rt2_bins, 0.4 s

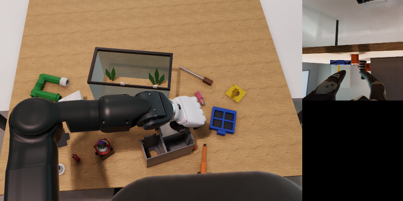R 283 -135 46, 85 -19 -49, 21 98 0, 24, tips 11 95 173, 12 139 182, -3 97 122, -22 100 124, -41 101 123. L 392 -89 136, 0 0 -100, 28 -96 0, 24, tips -10 97 175, -10 140 186, 4 98 123, 23 100 124, 41 103 123. Camera 109 34 886, 45 -2 -89, -5 -100 0

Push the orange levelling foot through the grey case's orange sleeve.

0 131 128 125 128 128 130 176 128 128 128 128 128 128 128 128 128 128 128 128 128 128 128 128 128 123 128 128 128 202 128 129 128 128 128 128 128 128 128 128 128 128 128 128 128
